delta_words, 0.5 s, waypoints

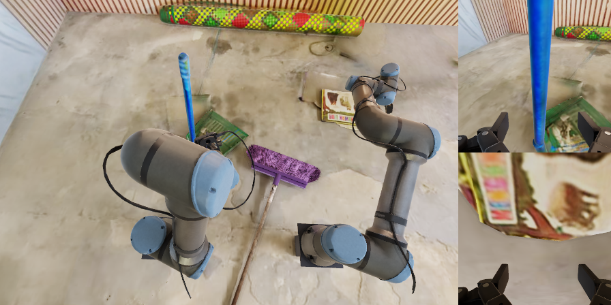R 913 1100 773, 46 88 -6, 12 1 99, 88. L -136 866 453, -43 47 77, 89 9 45, 87. Camera 1183, 0 92 40, 100 0 0

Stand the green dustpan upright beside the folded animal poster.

R right 0 L left 14 away 26 tipaway 0 close 8
